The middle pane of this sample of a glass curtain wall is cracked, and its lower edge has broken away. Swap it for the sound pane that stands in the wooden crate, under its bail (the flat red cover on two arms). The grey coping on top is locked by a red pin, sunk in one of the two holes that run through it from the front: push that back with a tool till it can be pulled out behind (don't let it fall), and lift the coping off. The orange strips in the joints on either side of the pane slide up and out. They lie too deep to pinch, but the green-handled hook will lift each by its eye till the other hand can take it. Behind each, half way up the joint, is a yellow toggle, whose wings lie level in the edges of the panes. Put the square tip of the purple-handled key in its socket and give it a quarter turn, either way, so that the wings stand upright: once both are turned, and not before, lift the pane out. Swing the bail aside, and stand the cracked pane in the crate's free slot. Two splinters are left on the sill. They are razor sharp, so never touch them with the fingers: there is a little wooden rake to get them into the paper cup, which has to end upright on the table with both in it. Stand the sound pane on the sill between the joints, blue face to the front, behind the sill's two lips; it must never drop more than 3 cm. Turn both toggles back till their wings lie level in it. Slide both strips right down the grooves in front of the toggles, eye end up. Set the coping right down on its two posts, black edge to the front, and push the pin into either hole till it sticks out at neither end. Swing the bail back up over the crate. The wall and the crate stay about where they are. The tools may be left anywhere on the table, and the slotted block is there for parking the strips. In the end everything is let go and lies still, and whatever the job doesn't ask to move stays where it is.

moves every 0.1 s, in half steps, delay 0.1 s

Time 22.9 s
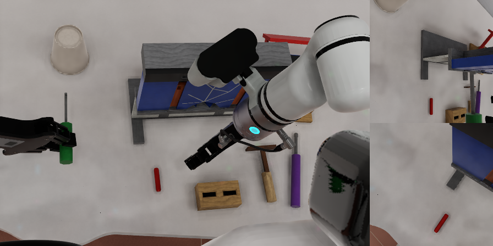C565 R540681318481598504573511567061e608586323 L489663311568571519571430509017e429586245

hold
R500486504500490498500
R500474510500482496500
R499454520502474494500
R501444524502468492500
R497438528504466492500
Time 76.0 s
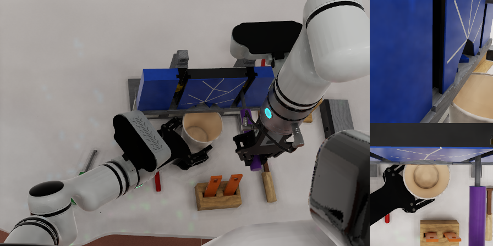C565 R560678314504600492599497513016e608578324 L543713336570543557563503422060e475636254

R498500504497502526490 L475498479
R496500504497502526490 L467486472
R496500502497502526490 L456480462
R496500502497502526490 L458476464488498497471
R496500502497502526490 L468474468476496493471e431468483
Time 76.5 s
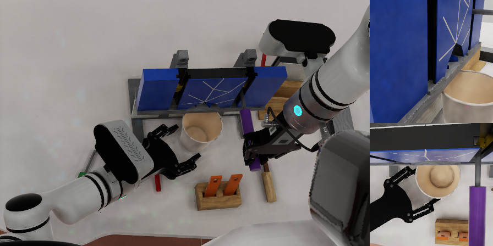C565 R559678314483598489597519513016e626581321 L537708329571544556563497422051e467633249

R496500502495502526490 L483470479474496491481
R498498502495502526490 L487472483469496490500
R496498502497504528490 L493470486467498490500
R496498502497504528490 L495468488467498490500
R496498502495504526490 L495466488469496490500
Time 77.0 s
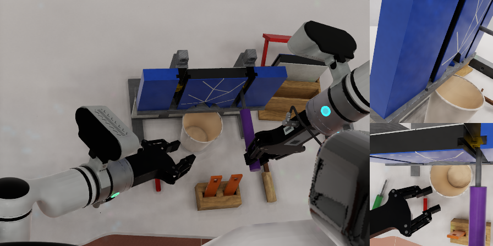C565 R559678314461591486590541513016e642586313 L536700323575550544563466430032e452624252

R496498502495504526490 L497466488469498488500
R496498500495504526490 L497468486469498488500
R496498500495506526490 L499466486469498488500
R494498500493504526490 L503464484467498486500
R494498500493504526490 L501464486467496486500
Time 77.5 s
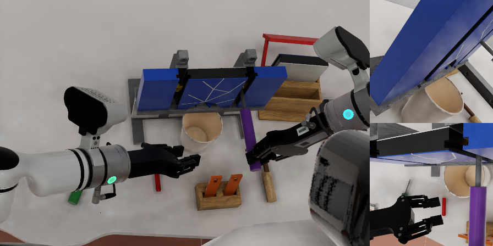C565 R559678314442580484579560512016e652595302 L537691319580551531559439448032e444615261

R494498500493506526490 L503464484467498486500
R494500500493504526490 L503466484467498486500
R496500500493504526490 L503466486467498488500
R494498500493504526490 L503466484467498488500
R494498500493504526490 L503464484467498486500
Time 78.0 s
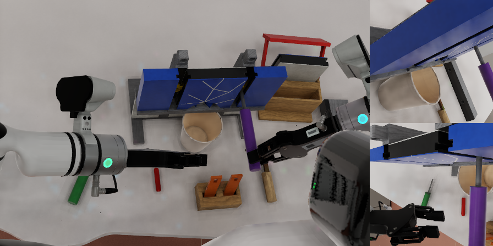C565 R559678314425564481563577510016e655606292 L538682314586547518551418472032e440608269

R494498500493504526490 L503466484467496486500
R494498500493504526490 L503466484467496486500
R494498500493504524490 L503466484465496486500e500500502
R494498500493504524490 L501474488473498489500e502506496
R494498500493502526490 L503482486482500491500
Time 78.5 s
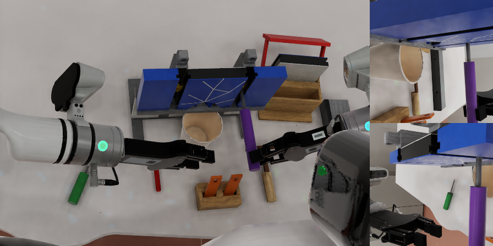C565 R558678314413545480545589507016e650616288 L539673311591540508540408500032e440605272

R494498500493502524490 L503492490488500495500
R494498500493502522490 L502496498
R494498500495502518490 L502500498
R494498500495502516490 Le499508488
R496498500497502510490 Le499508488
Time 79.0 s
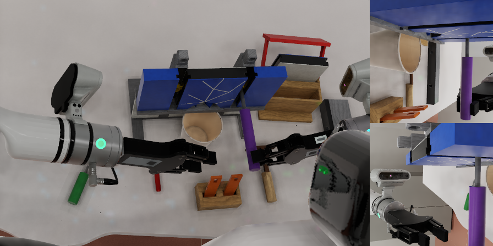C565 R558677314406528479528596504016e644623288 L539672310592538506538408505032e440606271

R494498500 L500502494
R498500498500500496490
R498500494502500490490
R503500478502500492490
R506500460
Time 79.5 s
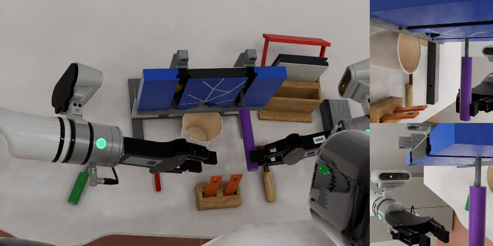C565 R558677313407531480531595504016e645623287 L539672309592538506538408505032e440607270

R484498461500500496490
R467498474500502492490
R463494482
R475498485500500496490
R479500489
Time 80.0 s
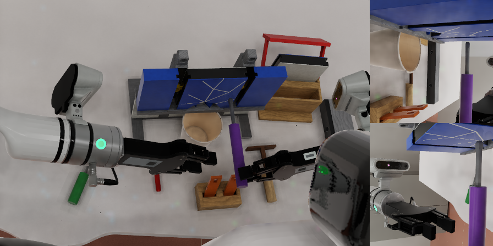C565 R552677306408535480535594504016e649622281 L539672309592538506538408505032e440607270

R480498493502500496490
R482498495
R484496495
R486500497498500498490
R484498495
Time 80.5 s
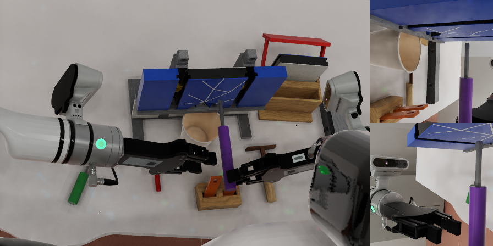C565 R548676305409538481537593504016e649622281 L539672309592538506538408505032e440607270

R484496495500500498490
R488498497
R496500498
hold
hold
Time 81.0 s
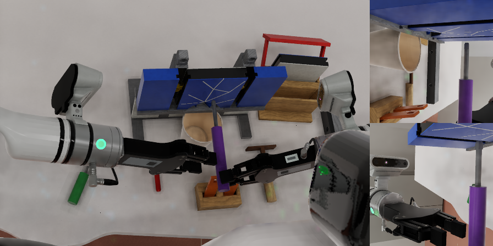C565 R545676305410538481538592504016e649622281 L539672309592538506538408505032e441607271

hold
L510506502
L520510503502500500500
L530514507502502502500
L536516508
L533514510504502500500
L528512507
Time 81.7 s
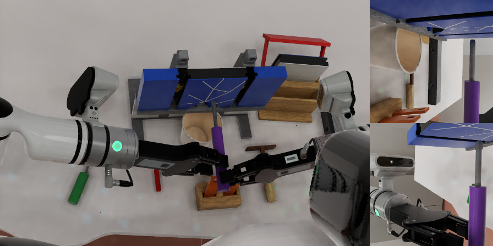C565 R545676305410538481538592504016e649622281 L546675310592539505538408504032e443610273

L516506505502502500467
L508502504500502500467
L502502504500500500480
L502500504500500500484
R500500500502498500517 L484500501502500500484
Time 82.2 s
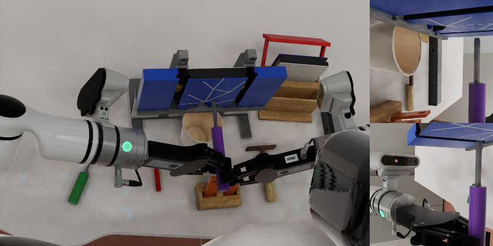C565 R545676305410538481538592504016e649622281 L548676310592539504538408503017e445611274

R500498500502498500517 L468502500502498500484
R524490507500500500514 L456506500
R545480514 L458506500
R557478527502500496507 L470502501
R562476535504498492506 L478500503
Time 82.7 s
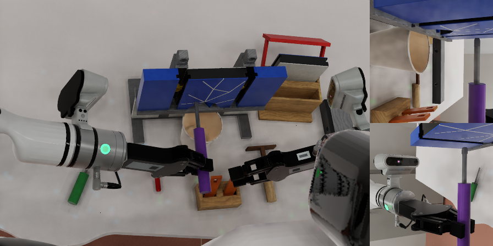C565 R552673306410539479539592505034e651619282 L539677309592539505539408503017e443610271

R562472541504498492500 L482500505498498500490
R539482526504498494500 L488502505
R532486532503496490500 L492500504
R536480546505494486500 L490500504
R545476562509494484500 L488500507500496500490
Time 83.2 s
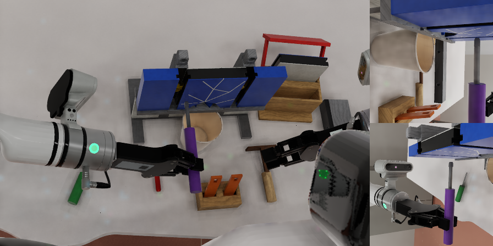C565 R564669315415547477547588509037e655611287 L537677309592539505539408504017e442610271

R530482543505494490500 L492500506
R530480541505494490500 L494500504
R534480542505494488500 L494500506
R534480548507494488500 L494500506
R526482539505496490500 L496498506
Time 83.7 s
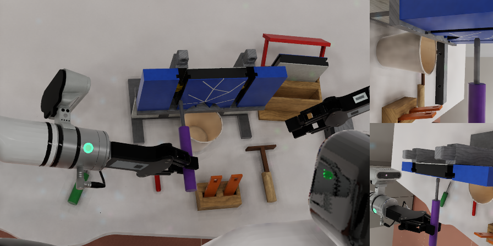C565 R573664325422557475555582515037e654603296 L535678310592539506539408505017e442609270

R517486529506496494500 L498498504
R515490523504498496500 L500498504
R513490519504498496500 L500498504
R511490517504498496500 L500498504
R511492517502498496500 L500498504
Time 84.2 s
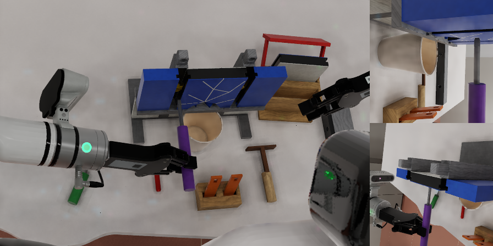C565 R576662330425562475559579519037e652599301 L535678310592539506539408505017e442609270

R511494515502498496500 L500498504
R509494514 L500498504
R509494514502498498500 L500498504
R507494512 L500498504
R500496506 L500498504
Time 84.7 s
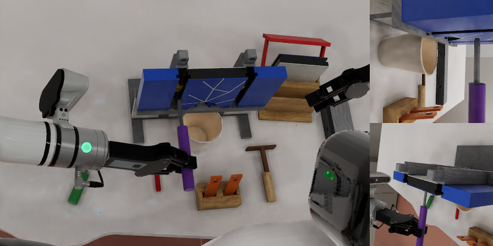C565 R579661333427564474560577520037e650597304 L535678310592539507539408505017e442609270

hold
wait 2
L498500510
L497500516500498500490
L501498514
L500498510
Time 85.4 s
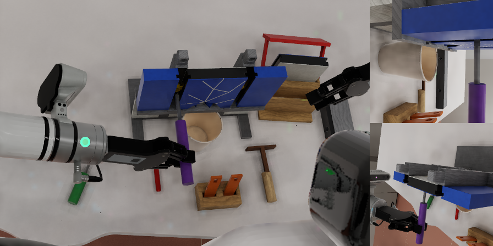C565 R579661333427564474560577520037e650597304 L534678313592539508539408505017e442609271

L501500514
L501500512
L502498508
L500498508e506508498
L500500508e504508496
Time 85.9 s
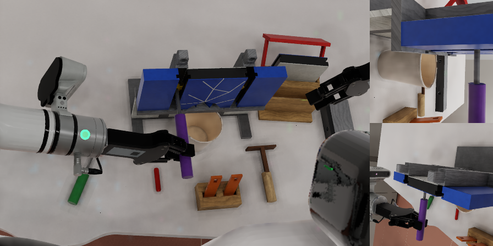C565 R579661333427564474560577520037e650596304 L534677315592539507539408505017e443610273

L502500504
hold
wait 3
R500498504508494500500 L500500500
R500498508514488499500 L500500502
R503496512522482501500 L500500504
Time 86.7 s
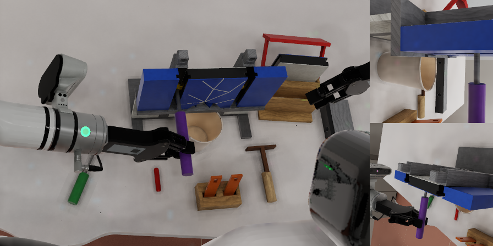C565 R579661334429565474559576527037e650596305 L534677316592539508539408505017e444610273

R503494514528478503500
R503494514528476503500 L500502504500500504490
R501494514528474503500 L500502504498498510490
R501492516528476503500 L498502504499500514490
R501494514528476503500 L496502504501500516490
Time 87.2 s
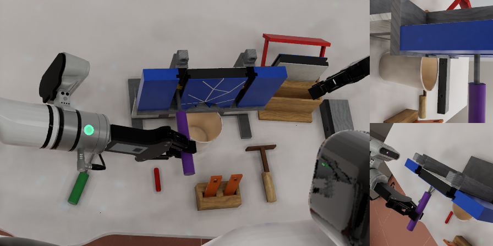C565 R579659338432569477547566558037e648594307 L534677316590543507543410507017e442608273

R501494514528476503500 L496502504501500518490
R501494516528476503500 L494502504501500518490
R501494516530476503500 L494502504501502518490
R501494516530476503500 L494502504499502520490
R503494516528476503500 L494502504499502522490
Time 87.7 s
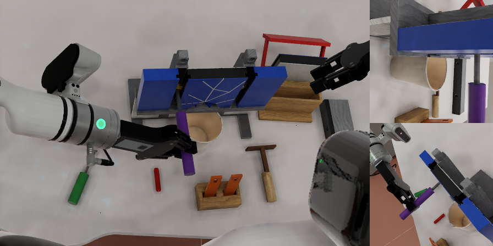C565 R579658341435573481529548583037e648593308 L534678316582556506556418509017e440598278

R503494516528476503500 L494502504501502522490
R501492516528476503500 L494502504501502522490
R501492516528478503500 L494502504501502524490
R501494516530478503500 L494502504501502526490
R503496516530476503500 L494500506499502526490
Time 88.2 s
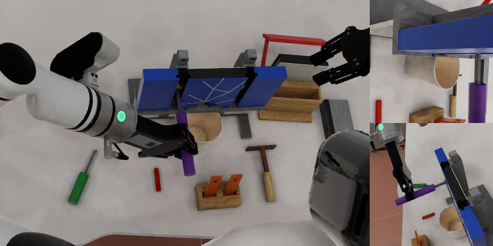C565 R579656345436576486507524597037e648592308 L534678316569572505571430511017e443584289

R505496516528476501500 L494498506499502526490
R503494516528478503500 L494498506501504526490e553432553
R501494512524482503500 L496498506501504526490e544454538
R504498508518486501500 L494500506503506526490
R504498506508492500500 L492502504503508528490
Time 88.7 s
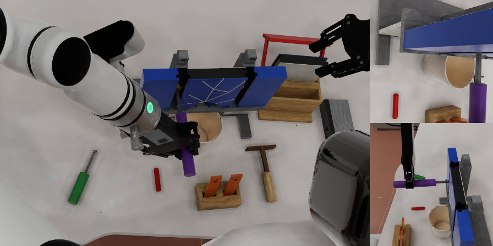C565 R579654348436577492488501599037e649591307 L533678316552585503584448515017e454569301

R502500504 L494502504501508528490
L494502504501506526490
L496500504499504526490
L496500502499506526490
L498500502497504526490e545504520
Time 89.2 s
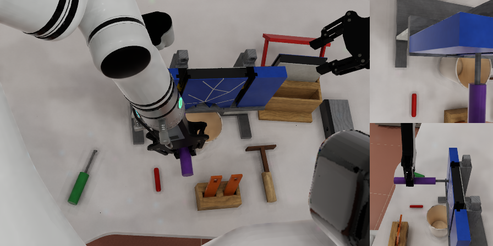C565 R579654349437577492487500599037e649591307 L532679316531595500594469513017e467564308

L498502504497502526490e543514518
L494504502497502526490
L496502500499502526490
L496502500499500526490
L496502500497502526490e553528513
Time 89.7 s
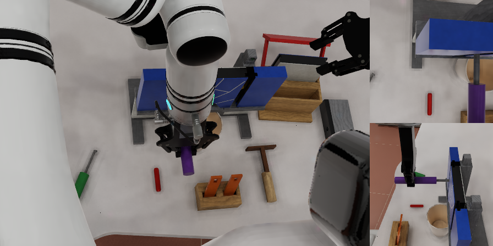C565 R579654349437577492487500599037e649591307 L532679316510600498599491513017e480565312

L496500500495502528490e549538512
L494504500497500526490
L494504500497502526490
L494502500497502526490
L496500500497502528490e566534497
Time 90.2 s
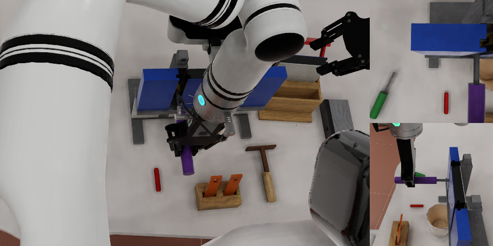C565 R579654349437577492487500599037e649591307 L532679316487599494598514513017e496570314

L496500500497502528490e564542493
L494502498497502526490
L494502500497502526490
L494502500497502526490
L494500500499502526490
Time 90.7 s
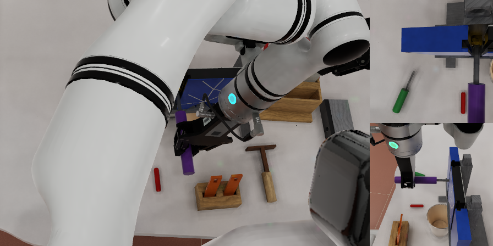C565 R579654349437577492487500599037e649591307 L531679316465593491593536512017e513578310

L496500500499500524490
L496500500499500520490e558538465
L496500500499502518490e552538461
L494500500501502512490
hold
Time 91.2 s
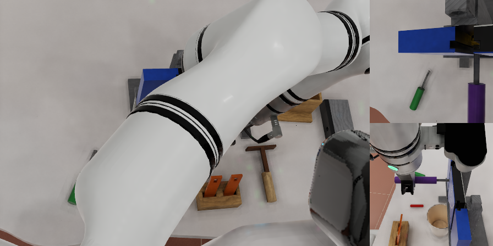C565 R579654349437577492487500599037e649591307 L531679316451587490586549511017e525584304

L498500498502500496490
L500498494502500490490
L501498484502500492490
L503498472
R480498497502500492500 L494502468501500488490
